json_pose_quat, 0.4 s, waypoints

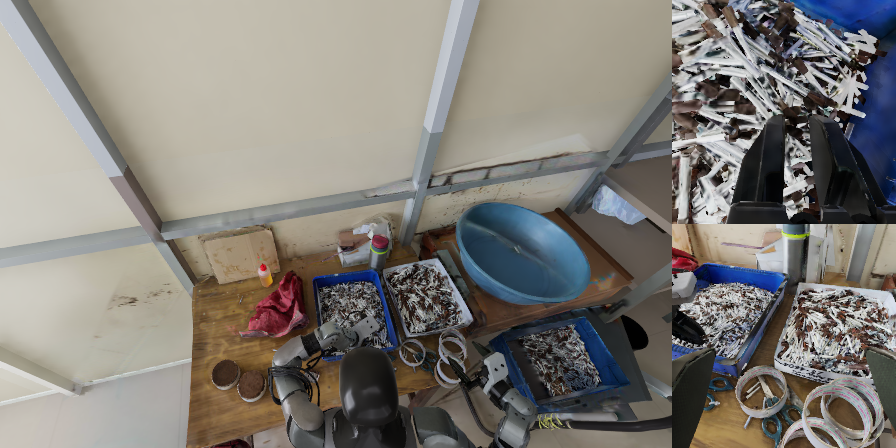R 171 -273 230, 87 42 -25, 43 -90 -4, 82. L 287 -34 49, 29 -50 -81, -88 -48 -2, 14. Camera -126 78 1079, 67 -2 -74, -3 -100 0
{"right": {"position": [0.171, -0.273, 0.230], "rotation": [0.148, -0.774, -0.161, -0.595], "gripper": 0.082}, "left": {"position": [0.287, -0.034, 0.049], "rotation": [0.149, 0.817, -0.489, 0.267], "gripper": 0.014}}

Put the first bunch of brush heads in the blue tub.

{"left": {"position": [0.282, -0.023, 0.089], "rotation": [0.147, 0.805, -0.515, 0.254], "gripper": 0.020}}
